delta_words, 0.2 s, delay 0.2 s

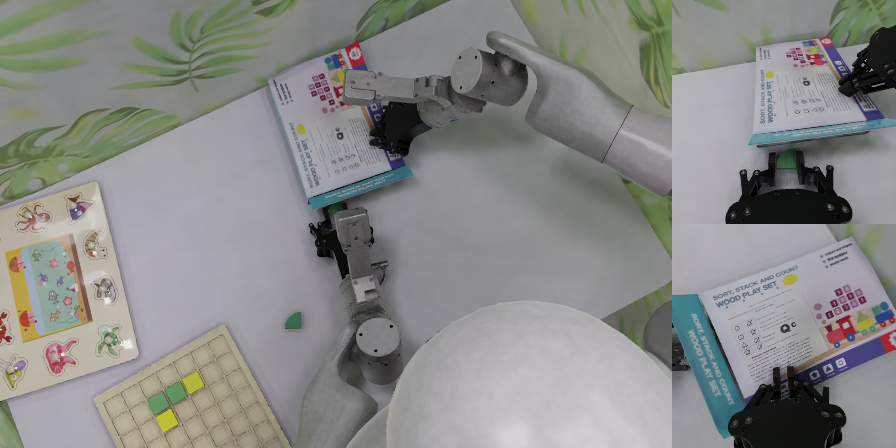R 66 1073 425, -52 86 3, 1 -2 100, 8. L 1 1100 305, -23 44 87, 97 0 26, 23. Camera 1124, 0 97 26, 100 0 0

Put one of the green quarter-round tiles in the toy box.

R right 2 down 8 near 6 tipnear 1 tipright 1 open 2 L left 1 down 1 away 6 tipaway 0 close 10
